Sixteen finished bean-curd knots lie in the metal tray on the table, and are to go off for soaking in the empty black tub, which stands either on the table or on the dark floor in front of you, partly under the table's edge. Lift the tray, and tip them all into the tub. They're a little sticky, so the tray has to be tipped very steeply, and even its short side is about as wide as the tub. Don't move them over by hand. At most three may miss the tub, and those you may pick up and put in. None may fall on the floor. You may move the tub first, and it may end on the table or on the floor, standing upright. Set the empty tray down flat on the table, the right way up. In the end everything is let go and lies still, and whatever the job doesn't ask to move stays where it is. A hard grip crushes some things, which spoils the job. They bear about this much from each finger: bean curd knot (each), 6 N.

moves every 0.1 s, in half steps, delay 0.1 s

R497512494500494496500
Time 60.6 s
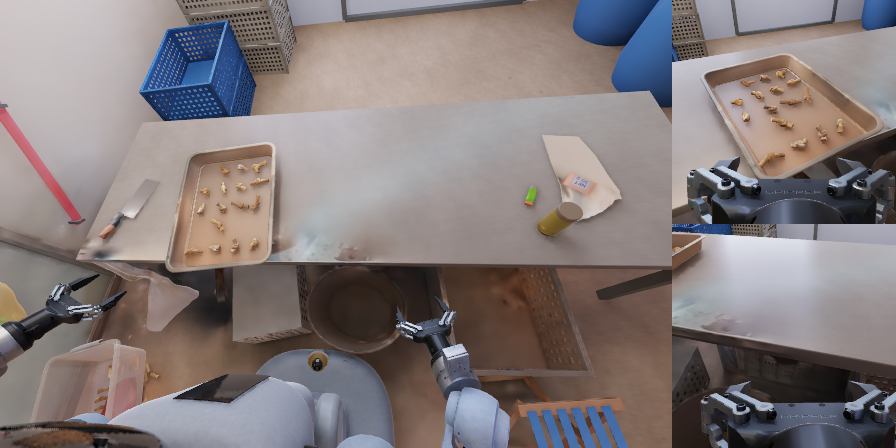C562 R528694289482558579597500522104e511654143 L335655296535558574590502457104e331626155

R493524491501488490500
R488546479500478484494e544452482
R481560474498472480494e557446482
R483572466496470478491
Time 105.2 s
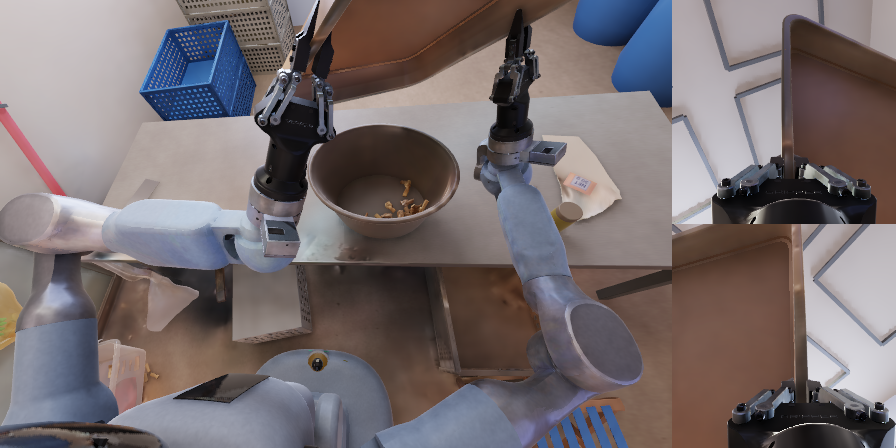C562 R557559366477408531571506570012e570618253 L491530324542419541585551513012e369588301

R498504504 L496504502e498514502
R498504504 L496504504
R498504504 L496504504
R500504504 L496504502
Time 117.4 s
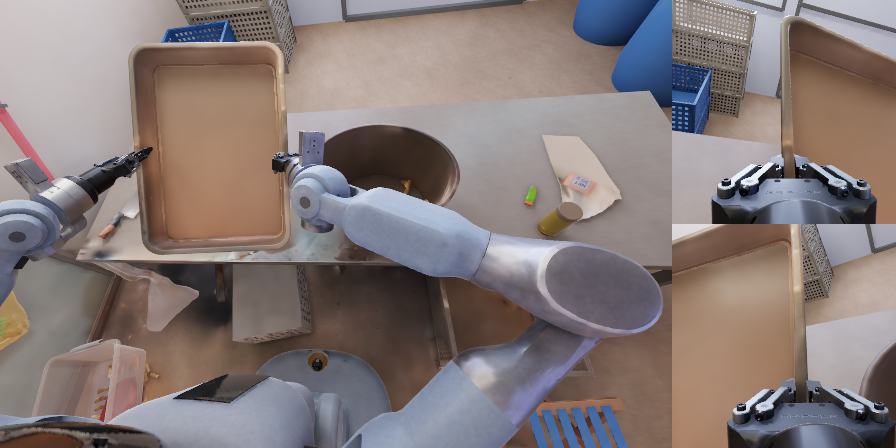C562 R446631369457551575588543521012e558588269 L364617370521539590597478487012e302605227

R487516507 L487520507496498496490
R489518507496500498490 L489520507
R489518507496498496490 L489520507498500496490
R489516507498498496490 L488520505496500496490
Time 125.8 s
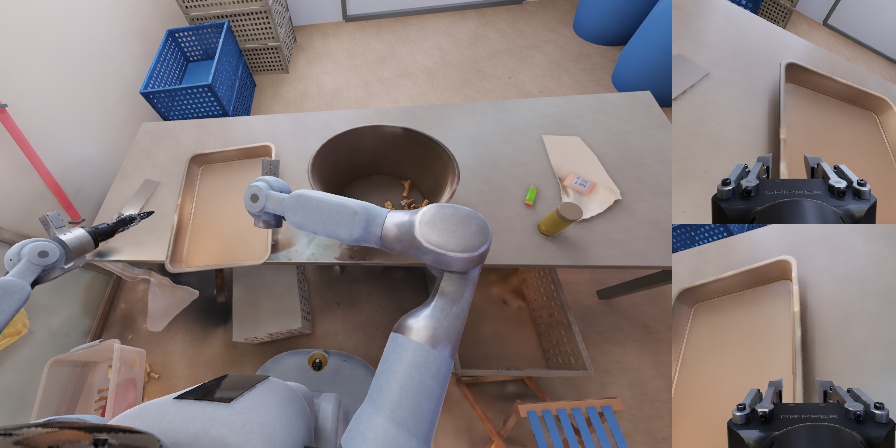C562 R424674364467579551594535507036e531605291 L320678359522565573592461507036e301605216

L502496502
L502496502
L502496502
hold
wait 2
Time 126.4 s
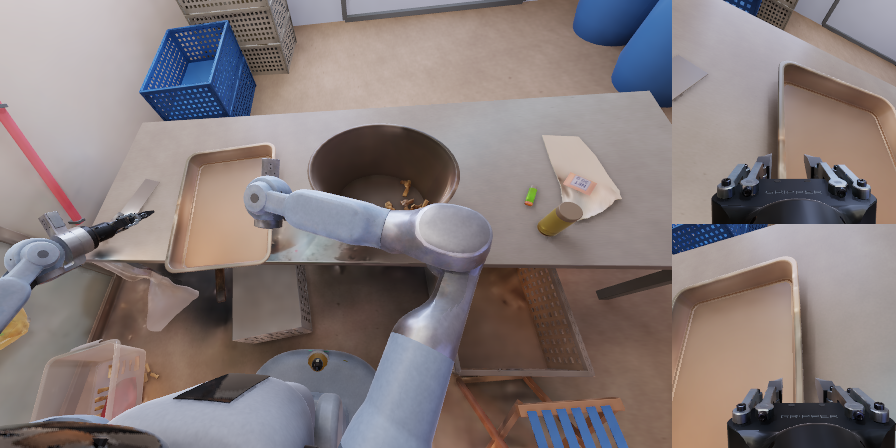C562 R423674364467579551593535507036e532605291 L321677359522564573592461507036e301605216

hold
hold
hold
hold
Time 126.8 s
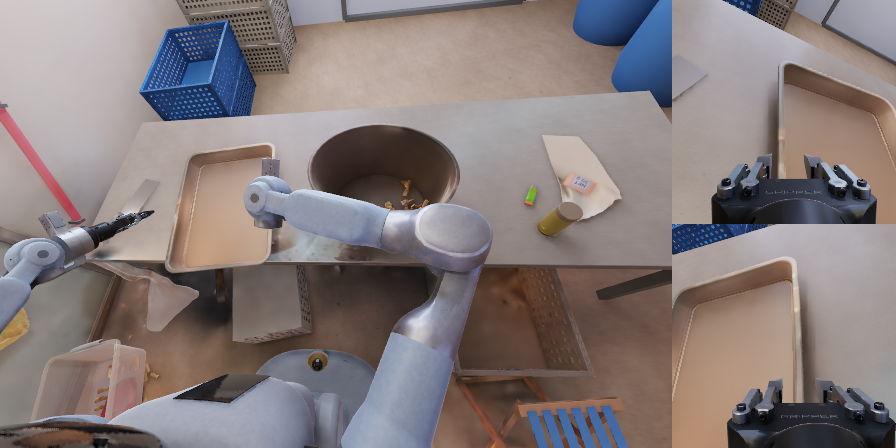C562 R424674364467579551593535507036e532605291 L321677359522564573592461507036e301605216

hold
hold
hold
hold
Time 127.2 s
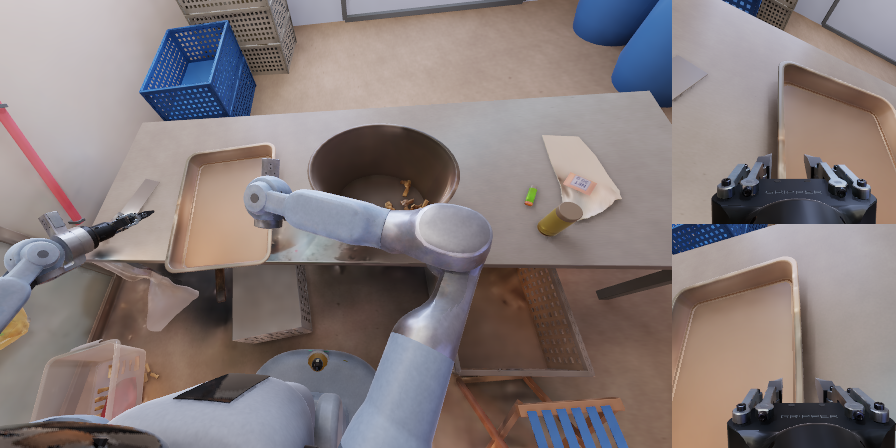C562 R423674364467579551593535507036e532605291 L321677359522564573592461507036e301605216

hold
hold
hold
hold
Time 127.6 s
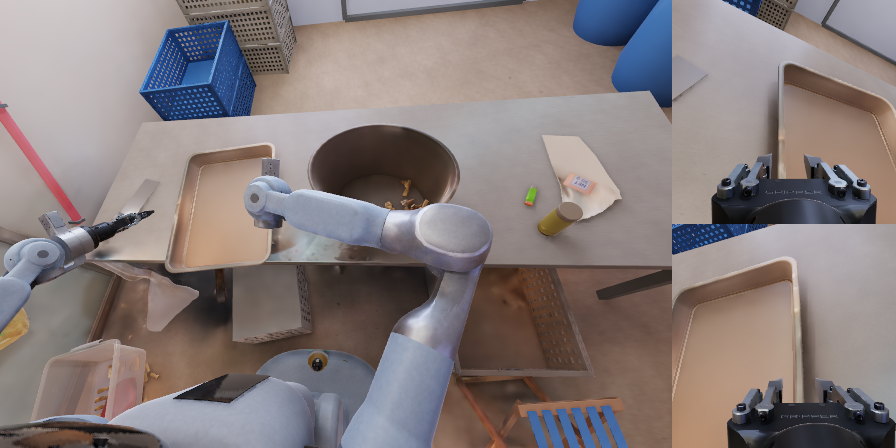C562 R423674364467579551593535507036e532605291 L321677359522564573592461507036e301605216

done
